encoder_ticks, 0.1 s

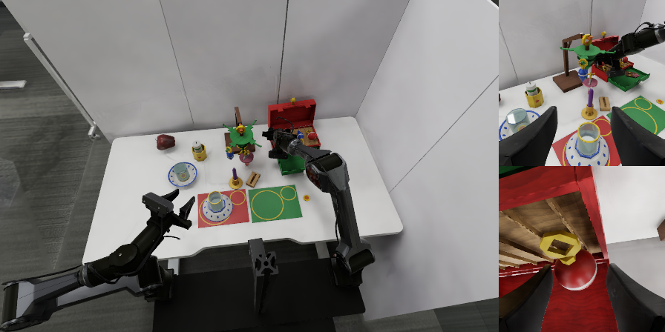R joints 23 135 -95 -64 21 -93, 575 -153 69, 74 -5 -67, 13 99 8, 52. L joints -75 22 -15 72 42 -75, 188 190 269, 83 -50 -25, -52 -86 0, 50. Camera -181 10 975, 55 -2 -84, -7 -100 -1
2305,3580,966,1321,2281,991,52,1199,2299,1873,2872,2524,1190,50

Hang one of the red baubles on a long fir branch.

2298,3592,961,1306,2269,1006,53,1199,2299,1873,2872,2524,1190,51
